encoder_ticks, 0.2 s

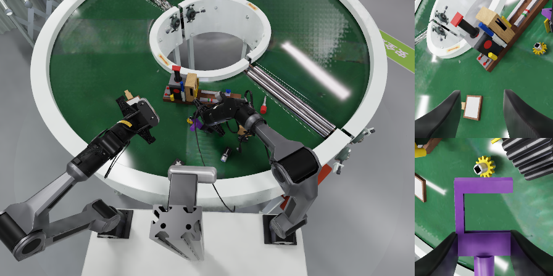R joints 33 103 -77 32 42 48, 343 7 134, 25 55 -80, -48 -65 -59, 47. L joints -35 60 -52 33 36 8, 298 171 253, 82 -19 -54, -54 -56 -63, 40. Camera -145 -39 921, 47 1 -88, 4 -100 1
2423,3220,1168,2407,2531,2593,47,1648,2736,1461,2421,2456,2144,40

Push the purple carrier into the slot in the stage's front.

2407,3216,1162,2428,2524,2654,5,1595,2780,1435,2510,2492,2176,40
